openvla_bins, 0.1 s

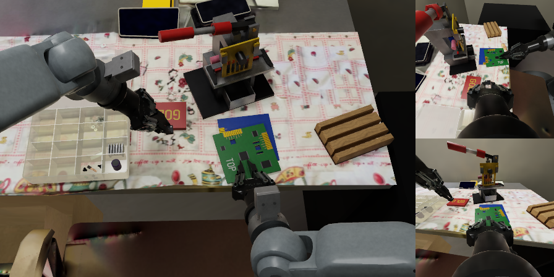R 85 57 945, -11 -49 86, 99 -9 7, 16. L -91 -24 921, 51 36 79, 13 87 -48, 19. Camera 876, 0 -47 -88

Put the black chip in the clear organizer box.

128 128 128 128 128 128 40 118 127 128 128 128 129 0
